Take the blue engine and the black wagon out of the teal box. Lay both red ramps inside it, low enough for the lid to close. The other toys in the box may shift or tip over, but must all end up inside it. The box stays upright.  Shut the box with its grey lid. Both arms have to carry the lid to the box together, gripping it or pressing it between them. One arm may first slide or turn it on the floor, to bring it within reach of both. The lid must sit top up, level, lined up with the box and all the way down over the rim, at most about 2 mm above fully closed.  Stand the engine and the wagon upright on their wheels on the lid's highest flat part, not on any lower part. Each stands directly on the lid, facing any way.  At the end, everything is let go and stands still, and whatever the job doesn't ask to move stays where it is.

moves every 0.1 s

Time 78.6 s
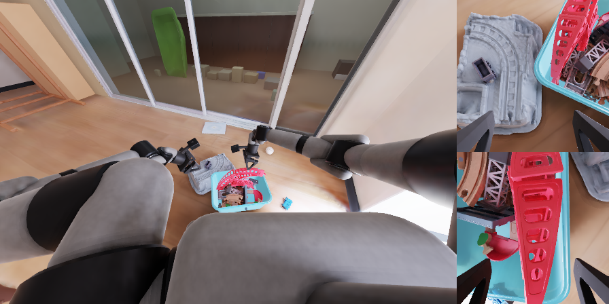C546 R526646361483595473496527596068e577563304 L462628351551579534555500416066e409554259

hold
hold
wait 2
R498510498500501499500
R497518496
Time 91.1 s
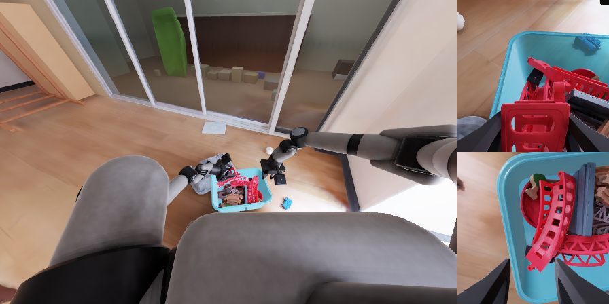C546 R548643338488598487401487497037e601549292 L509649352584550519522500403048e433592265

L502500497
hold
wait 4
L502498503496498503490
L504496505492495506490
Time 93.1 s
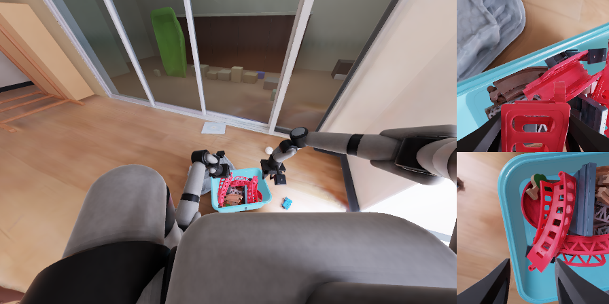C546 R548643338488598487401487497037e601549292 L498657353542588525591462481048e465609267

L497520498495491501490
L495520499496495502490
L497520500497497502490
L497519502497497503490
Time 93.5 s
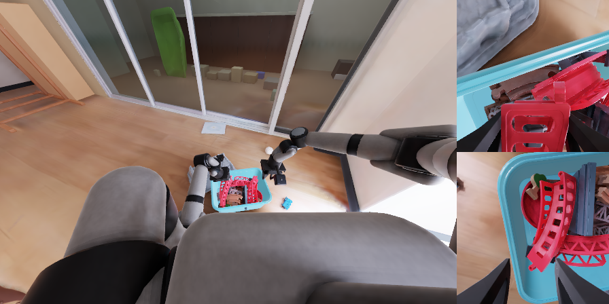C546 R548643338488598487401487497037e601549292 L497665352539590522592463488048e469609267

L498517501497497503490
L498514501498498502490
L497509501
L498505501
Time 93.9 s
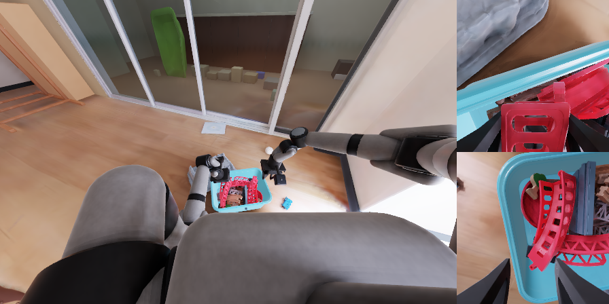C546 R548643338488598487401487497037e601549292 L497668352537591520593464491048e470609268

L497503501
L497503501
L498503501
L498503501
L499502500
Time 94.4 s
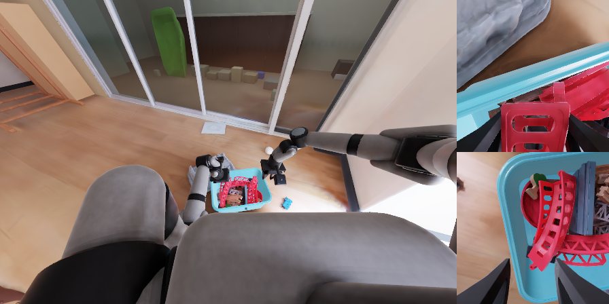C546 R548643338488598487401487497037e601549292 L497669352536591520593465491048e470609268

hold
hold
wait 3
L500501500500500500514
L500500500500500500511
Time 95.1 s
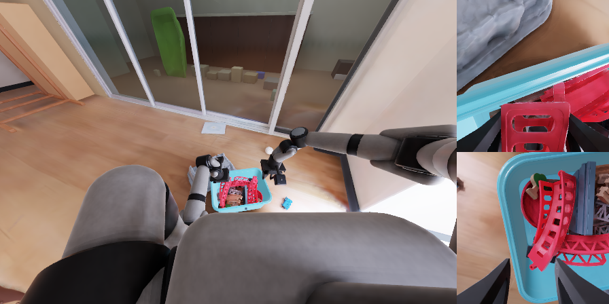C546 R548643338488598487401487497037e601549292 L497669353536591521593465491052e470609268

L500500499500500500509
hold
hold
hold
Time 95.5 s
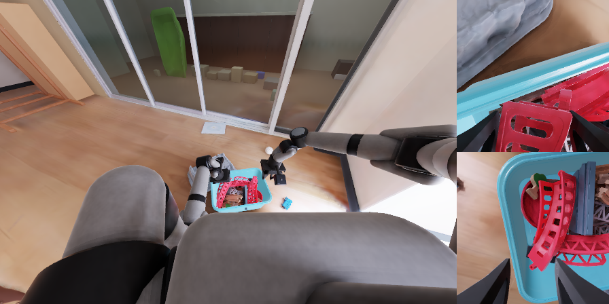C546 R548643338488598487401487497037e601549292 L497670352536591520593465491057e470609268

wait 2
L497492499501502500500
L494485497502503500500
L486475499505501500500
L481470499508498500500
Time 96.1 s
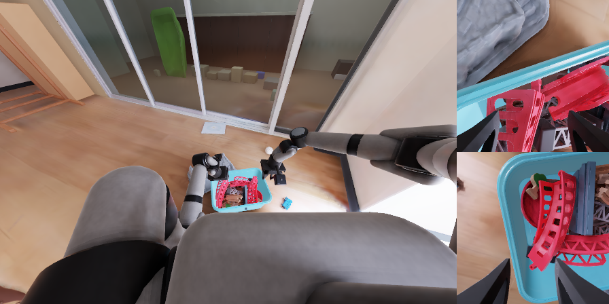C546 R548643338488598487401487497037e601549292 L494663353536590524593466488057e468610266

L467469507514487503500
L459470513518479505500
L456483519513480505500
L456493524507484504500
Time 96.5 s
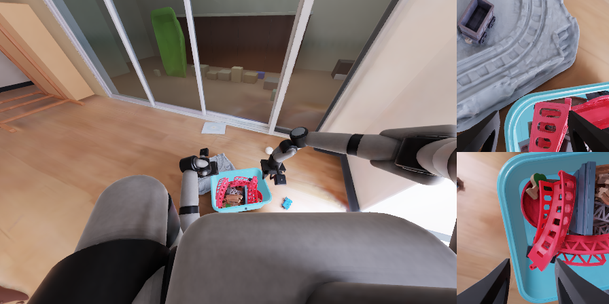C546 R548643338488598487401487497037e601549292 L476652358521584550596473506057e472613258

R491500499 L450501532505486506500
R483500499500498500500 L451504536504487506500
R471500498 L450507535503488505494e502490530
R462500498500497501500 L450505535503488505494e503487532
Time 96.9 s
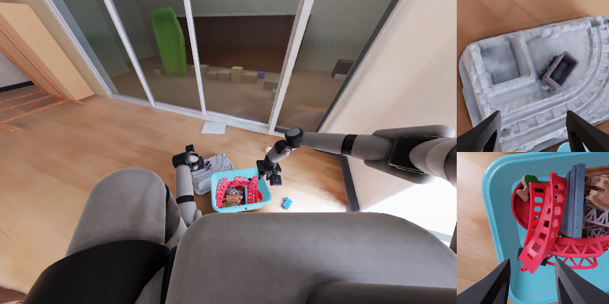C546 R542643337489598487401488495037e599550294 L453656371503583555595481524052e471609268

R459500496500496500500 L457507535504489504494
R460500497500497500500 L460509534504490504500
R461501496500497501500 L467517526502494503500
R462501497500497501500 L475523520
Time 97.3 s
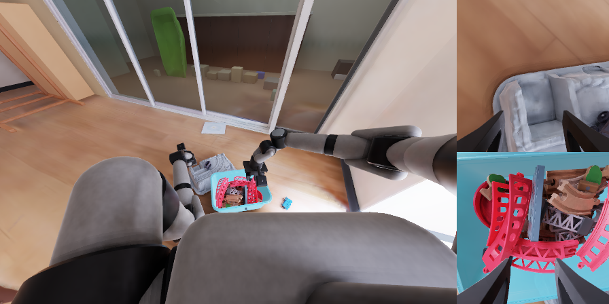C546 R526643336490599487401488490037e592553298 L439663382493581558592484535048e469604279

R470502497 L486519513
R479503497500499500500 L485511508
R491503498 L492502506
R498503500 L496497504
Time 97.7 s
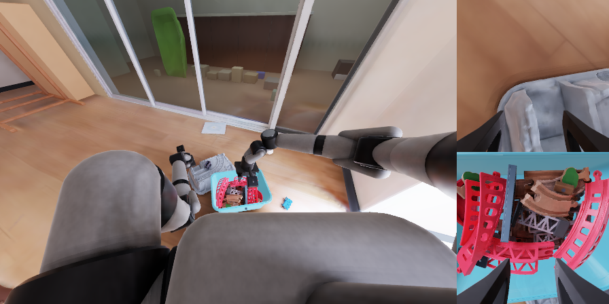C546 R518642335489599487402487487037e588555300 L435669384493582557592484535048e466600283

R501503500 L497497502
R502503500 L498498502
R502503500 L498497502
R501503500 L498497502
R501502500 L498499501
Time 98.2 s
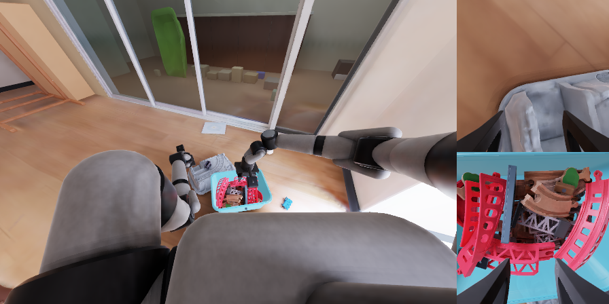C546 R518643335489598486402488488037e588556300 L435668385493581558593484534048e466600283

hold
hold
hold
hold
L500511499
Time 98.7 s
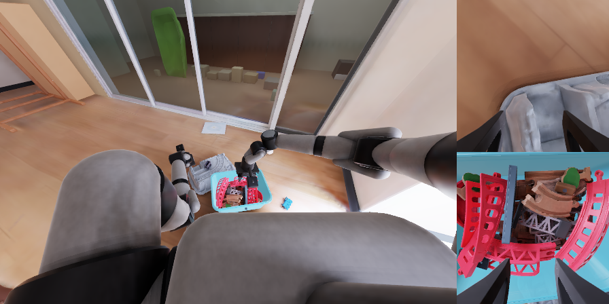C546 R519643335489599486401488488037e588556300 L435668385492581558593484534048e465599284

L500520499499501500500
L500521498
L499514501
L499508503
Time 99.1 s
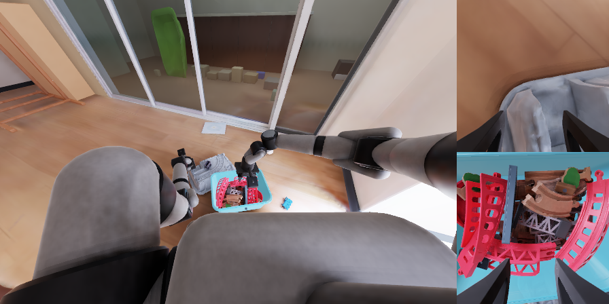C546 R519643335489599486401488488037e588556300 L435676384493582557593484534048e464597287

L500506503
L500504501
L500504501
L499505501
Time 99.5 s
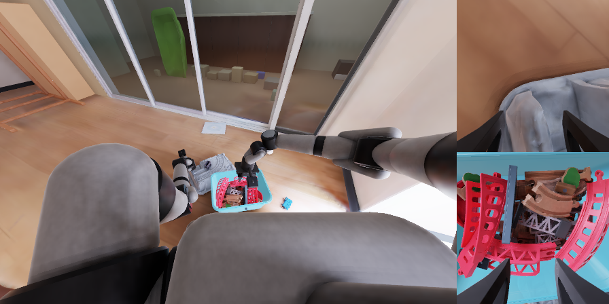C546 R519643335489599486401488488037e588556300 L435679385493581558593484534048e464595289

L500506500
L499505501
L500504501
L500500502501500500460
